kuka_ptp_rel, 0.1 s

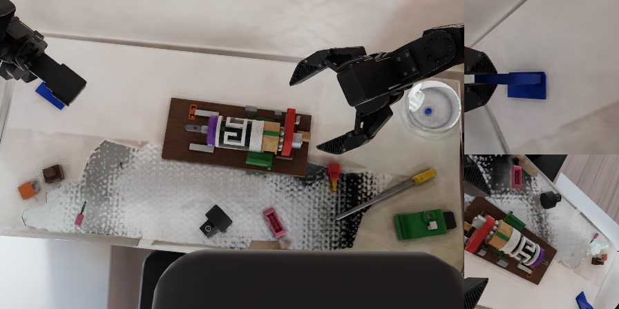R joints -122 -30 160 -106 -53 -22 24, 356 -51 160, -19 58 -79, 88 46 14, 100. L joints 67 125 25 -101 -2 17 -41, 431 429 51, 13 22 -97, -86 51 0, 12. Camera 135 36 855, 21 2 -98, 9 -100 0

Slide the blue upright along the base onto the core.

R: GRIP(100.2)
L: PTP_REL {A1 -0.56, A2 -0.23, A3 -0.11, A4 -0.36, A5 -0.14, A6 0.00, A7 -0.22}
L: GRIP(0.0)
